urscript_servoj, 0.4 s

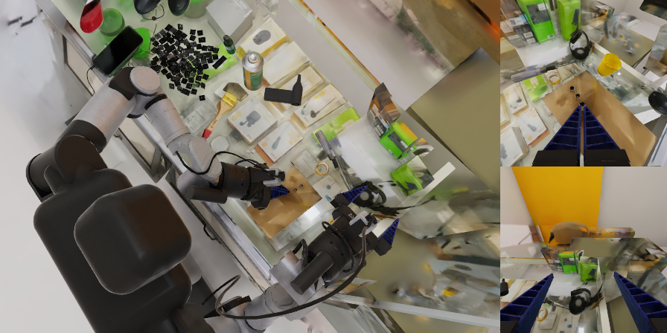R joints -25 -14 -10 -130 -16 71 -88, 538 -227 286, 96 13 -24, 13 -99 1, 103. L joints -57 41 -74 -121 5 61 15, 398 -60 92, 65 -51 -56, -57 -82 9, 6. Camera 213 -160 1379, 11 16 -98, 83 -56 0
servoj([-0.4349, -0.2430, -0.1687, -2.2766, -0.2813, 1.2450, -1.5393]) # right
rq_move(0) # right
servoj([-0.9959, 0.7207, -1.2939, -2.1195, 0.0890, 1.0571, 0.2679]) # left
rq_move(239) # left

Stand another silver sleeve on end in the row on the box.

servoj([-0.8820, 0.7242, -1.3212, -2.0756, -0.1867, 0.9191, 0.2224]) # left
rq_move(255) # left
